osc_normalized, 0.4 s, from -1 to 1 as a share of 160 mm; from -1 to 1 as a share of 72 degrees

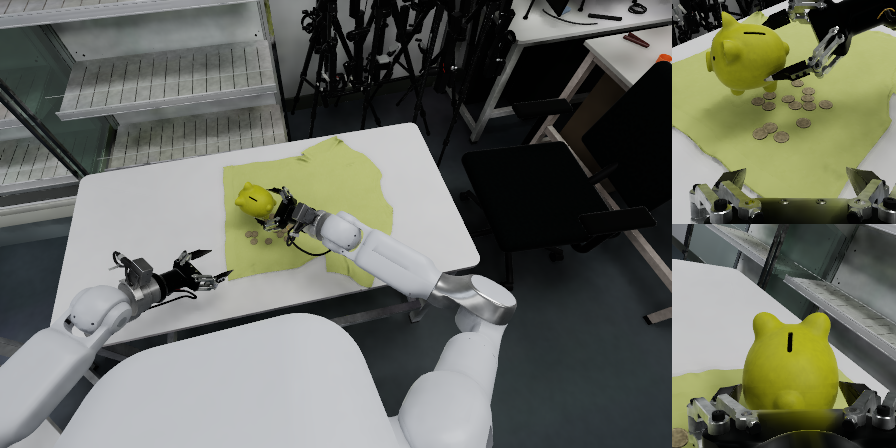R 653 -8 91, 70 63 -35, 72 -60 36, 87. L 506 126 77, 47 -67 -57, -81 -58 0, 88. Camera 58 -85 913, 50 -12 -86, -25 -97 -1

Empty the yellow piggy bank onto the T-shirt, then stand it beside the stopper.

[0.021, -0.028, 0.032, -0.164, -0.146, 0.084, -0.07, 0.000, 0.000, 0.000, 0.000, 0.000, 0.000, -1.00]
